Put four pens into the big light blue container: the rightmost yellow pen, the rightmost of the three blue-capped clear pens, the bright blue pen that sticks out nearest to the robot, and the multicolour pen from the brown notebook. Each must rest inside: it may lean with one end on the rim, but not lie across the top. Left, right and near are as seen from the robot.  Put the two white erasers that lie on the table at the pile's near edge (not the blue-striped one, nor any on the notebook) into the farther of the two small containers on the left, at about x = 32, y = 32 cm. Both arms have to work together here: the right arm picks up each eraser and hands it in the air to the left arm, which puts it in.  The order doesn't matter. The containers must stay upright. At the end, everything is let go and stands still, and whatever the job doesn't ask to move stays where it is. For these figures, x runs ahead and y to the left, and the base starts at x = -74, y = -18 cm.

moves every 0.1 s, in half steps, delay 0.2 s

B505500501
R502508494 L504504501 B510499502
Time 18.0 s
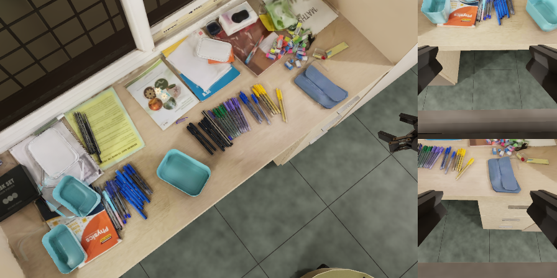C571 R631754352455568558579500562078e716697248 L473757223455569557579502561079e550698115 E500548

R502506494 L504504501 B515499503
R502504497 B518499503
R501504498 B519499504
B519498504
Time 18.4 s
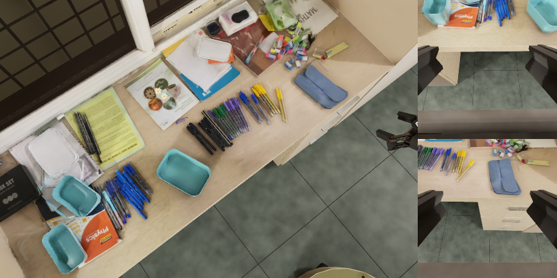C571 R629754354454568558578500562078e715697250 L471757225455569557579502561079e549698116 E500548

B519498504
B519498504
B520498504
B520498504
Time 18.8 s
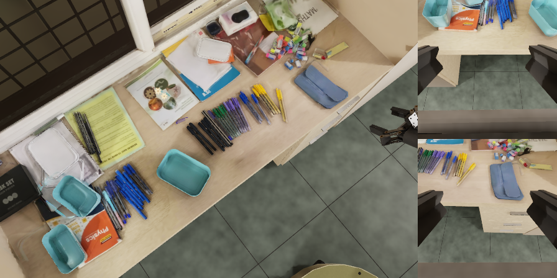C571 R625754357454568557578500563078e711697254 L468757227455569556579502561079e547698119 E500548

B520498504
B519498504
B519498504
B519498504
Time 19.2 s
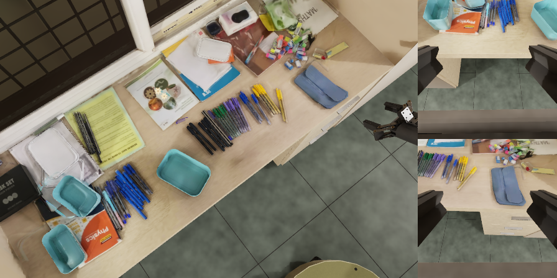C571 R620754361454568557578500563078e707697259 L464757230454569556578502562079e544698123 E500548

B519498505
B519498505
B519498504
B519497504
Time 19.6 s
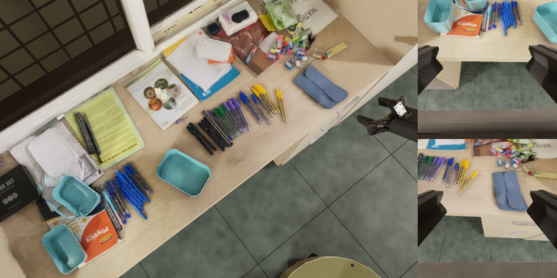C571 R616754365453568557577500564078e704697263 L461757232454569556578502563079e542698126 E500548

B519497504
B519497504
B519498504
B519498504
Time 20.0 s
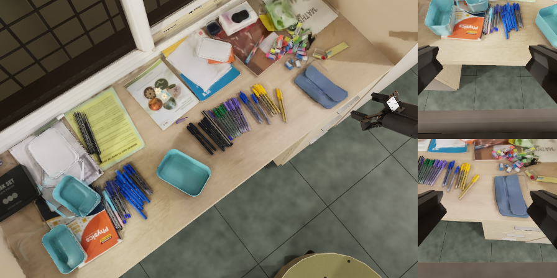C571 R612754369453568556576500564078e700697268 L458757235453569555577502563079e539698129 E500548

B519498504
B519498504
B519498505
B520498504
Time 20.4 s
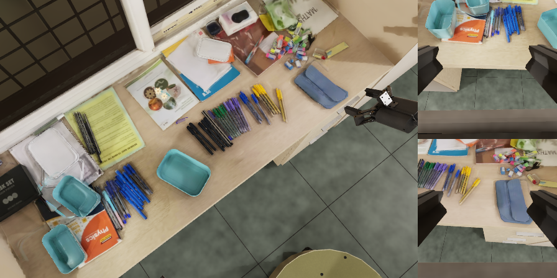C571 R607754373452568556576500565078e697697272 L455757237453569555577502564079e537698132 E500548

B520498504
B520498504
B519498504
B519498504
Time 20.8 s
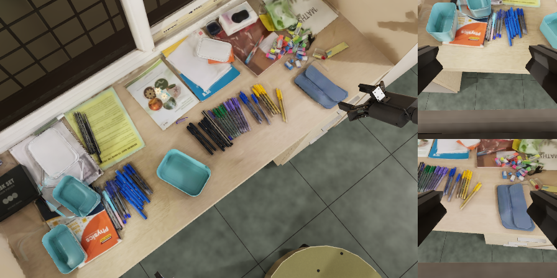C571 R602754377452568555575500566078e693697277 L451757240452569554576502565079e534698136 E500548

B519498505
B519497505
B519497504
B519497504
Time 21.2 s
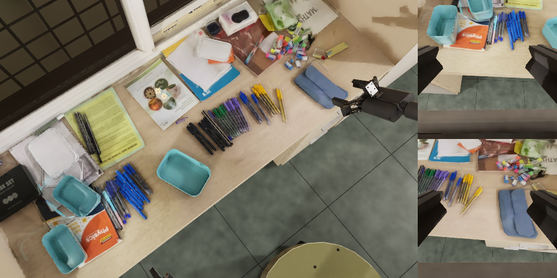C571 R598754380451568555575500566078e690697281 L448757242452569554576502565079e532698139 E500548

B519498504
B519498504
B519498504
B519498504
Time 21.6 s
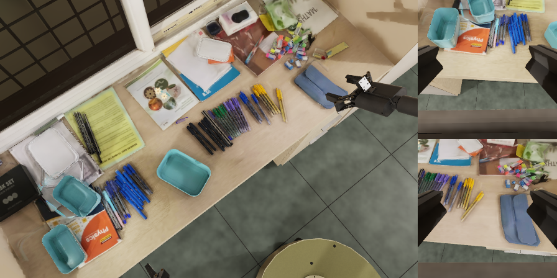C571 R594754384451568555574500567078e686697285 L445757245451569554575502566079e529698142 E500548

B519498504
B519498505
B519498505
B519498504
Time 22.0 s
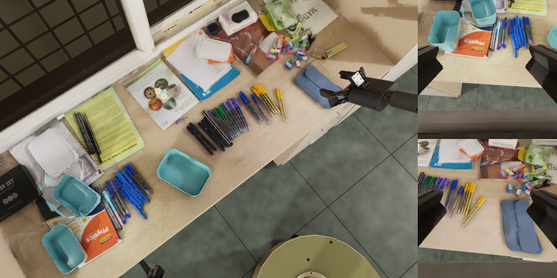C571 R589754388450568554574500568078e682697290 L441757248451569553575502567079e526698145 E500548

B520498504
B520498504
B520499504
B519499504
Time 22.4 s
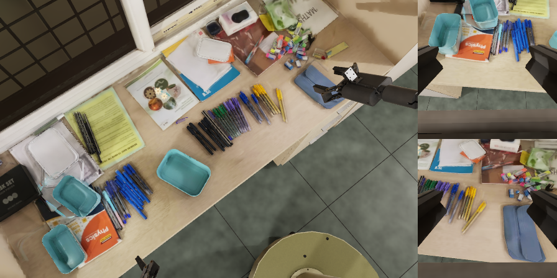C571 R585754391450568554573500568078e679697294 L438757250451569553574502567079e524698148 E500548

B519499504
B519499504
B519499504
B519499504
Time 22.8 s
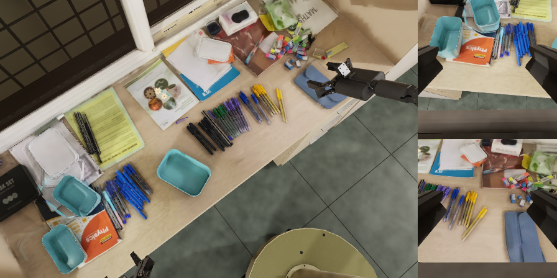C571 R581754395450568553573500569078e675697299 L435757252450569552574502568079e522698151 E500548

B519499505
B519499504
B520499504
B520500504
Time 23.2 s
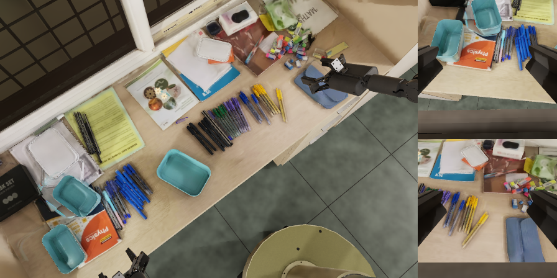C571 R576754398449568553572500569078e671697303 L431757255450569552573502568079e519698154 E500548

B520500505
B519500504
B519500504
B519500505
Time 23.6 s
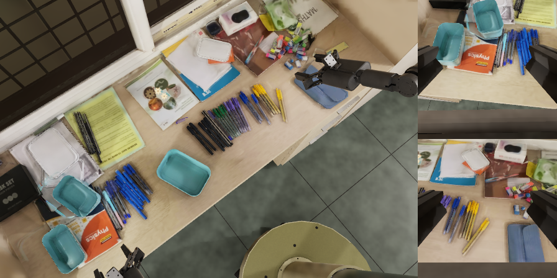C571 R571754402449568553572500570078e667697307 L428757257449569552573502569079e517698157 E500548

B519500504
B519500504
B520500504
B520500504
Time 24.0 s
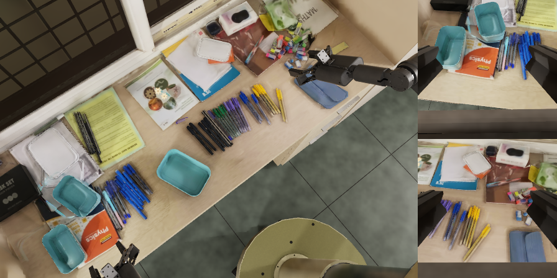C571 R567754405448568552571500570078e663697311 L424757259449569551572502569079e514698160 E500548

B520500505
B519500504
B519499504
B519499504
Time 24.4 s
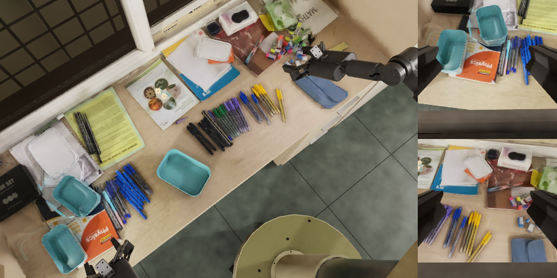C571 R561754409448568552570500571078e659697316 L420757262448569551571502570079e511698164 E500548

B519499504
B519500504
B519500505
B520500505
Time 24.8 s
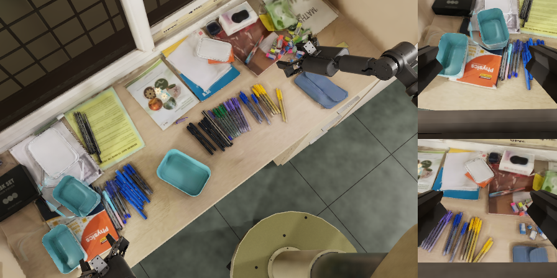C571 R557754412447568551570500572078e655697320 L417757264448569550571502571079e508698166 E500548

B520500504
B520500504
B519500504
B519500504
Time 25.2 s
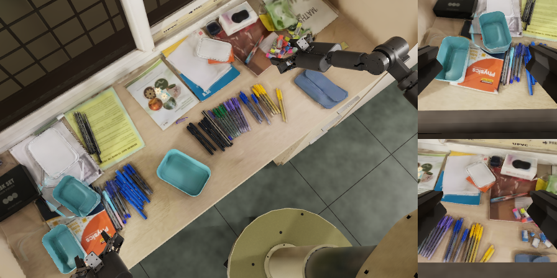C571 R552754415447568551569500572078e651697324 L414757266448569550570502571079e506698169 E500548

B519500504
B519500504
B520500504
B520500505
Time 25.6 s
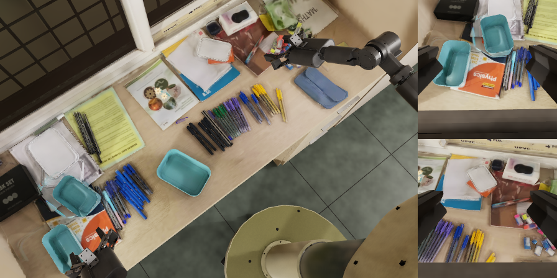C571 R548754419447568551569500573078e647697328 L410757268447569550570502572079e503698172 E500548

B520500505
B519500504
B519500504
B519499504
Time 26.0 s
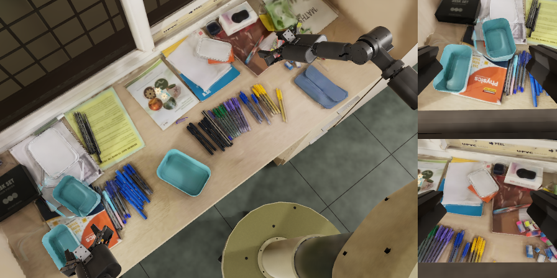C571 R543754422446568550568500573078e643697332 L406757270447569549569502572079e500698175 E500548

B519499504
B520499504
B520500504
B520500504
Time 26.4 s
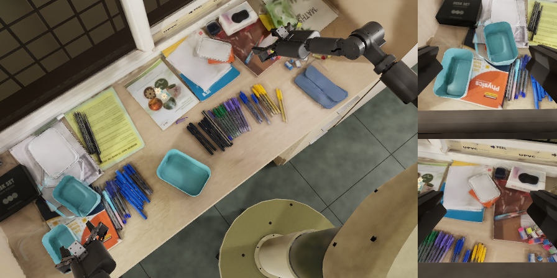C571 R538754425446568550568500574078e639697336 L403757272446569549569502573079e497698178 E500548

B519500504
B519500505
B519500505
B519500504
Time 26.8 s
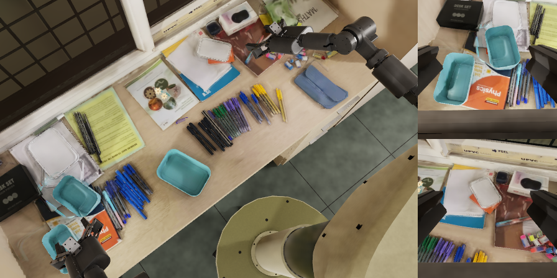C571 R533754428445568549567500574078e635697340 L399757274446569548568502573079e494698181 E500548

B520500504
B520500504
B520500504
B519500504
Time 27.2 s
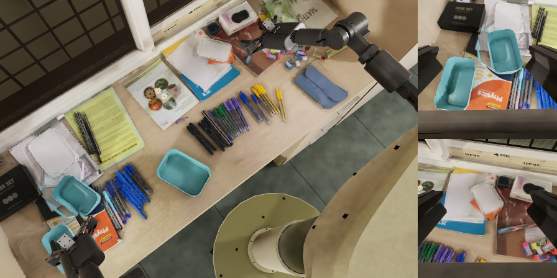C571 R528754431445568549566500575078e631697344 L395757276446569548567502574079e491698183 E500548

B519500504
B519500504
B519499504
B520499504
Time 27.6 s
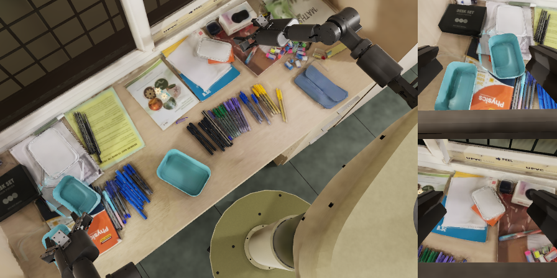C571 R523754434445568548566500575078e626697348 L392757278445569547567502574079e488698186 E500548

B520499505
B520500504
B519500504
B519500504
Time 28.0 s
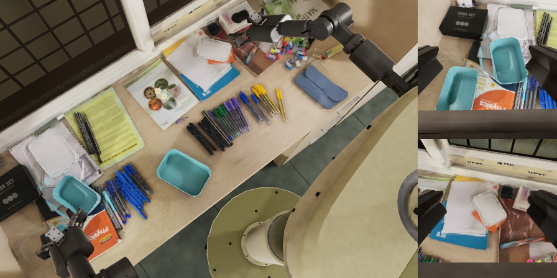C571 R518754437444568548565500576078e622697352 L388757280445569547566502575079e485698189 E500548

B519500505
B519500505
B520500504
B520500504
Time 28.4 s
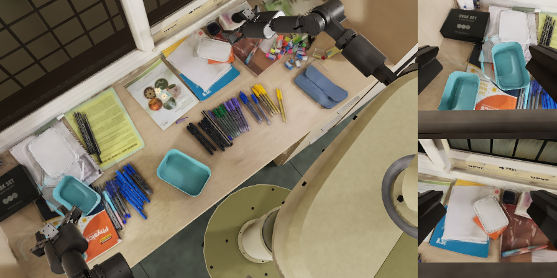C571 R513754440444568547564500576078e618697355 L384757282445569546565502576079e482698192 E500548

B520500504
B520500504
B519500504
B519500504
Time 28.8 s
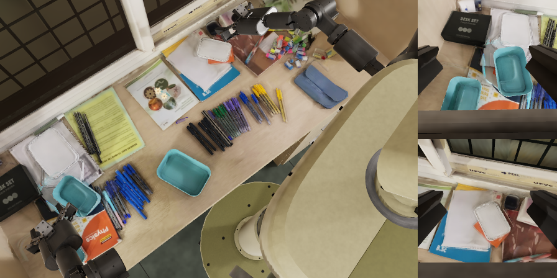C571 R508754443443568547564500577078e614697359 L381757284444569546565502576079e479698194 E500548

B519499504
B519499504
B520499504
B520500505
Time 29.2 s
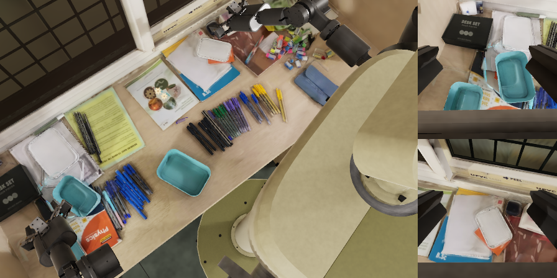C571 R503754446443568547563500577078e609697363 L377757286444569546564502577079e476698197 E500548

B520500504
B519500504
B519500504
B519500504
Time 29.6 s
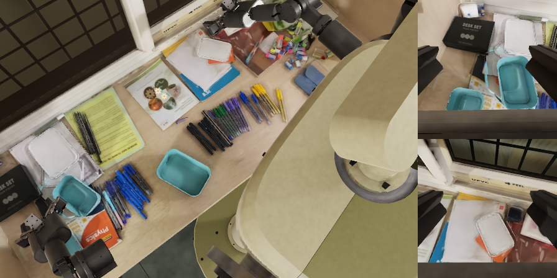C571 R498754449443568546563500578078e605697367 L373757288443569545564502577079e473698200 E500548

B519500505
B520500505
B520500504
B515500503
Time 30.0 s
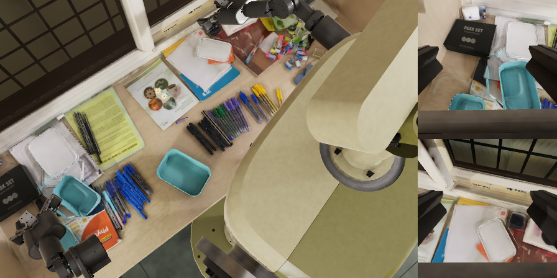C571 R493754452442568546562500579078e600697371 L369757290443569545563502578079e470698203 E500548

B510500502
hold
hold
hold
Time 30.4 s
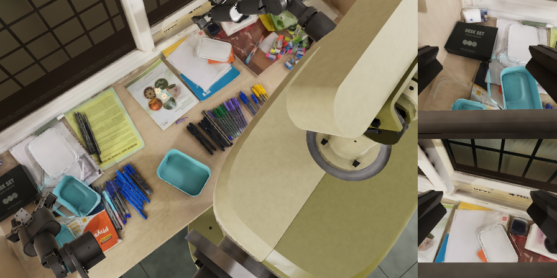C571 R489754454442568545562500579078e597697373 L366757291443569544563502578079e468698204 E500548

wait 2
R502502503500502500500e498500501
R511512511496508498500e494500499
R522526521492516499500e486500498
R529536528489524499500e482500496
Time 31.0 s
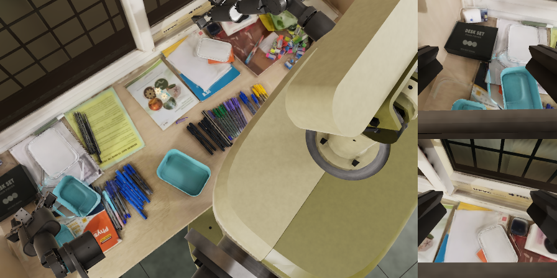C571 R490755454443568545562500578078e596697373 L366757291443569544563502578079e468698204 E500548

R541546534488532497500e476500498
R550554535486536495500e470500498
R560562535484540495500e465500497
R563564529482544496500e462498497
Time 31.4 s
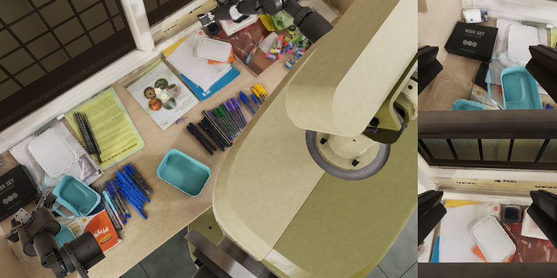C571 R497764461454573550577506564078e592698373 L366757291443569544562502578079e468698204 E500548

R567568521482548496500e460498498
R571568513484550495500e459496496
R572566502484550495500e456496496
R572564492485548494500e458494495
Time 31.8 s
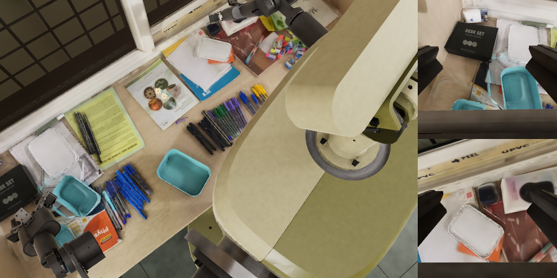C571 R512779467474582552594510531078e584697372 L366757291443569544562502578079e468698204 E500548

R568562483486550495500e456492496
R563556474488548494500e458492495
R555546467491542495500e461492495
R550542464492540493500e462490494
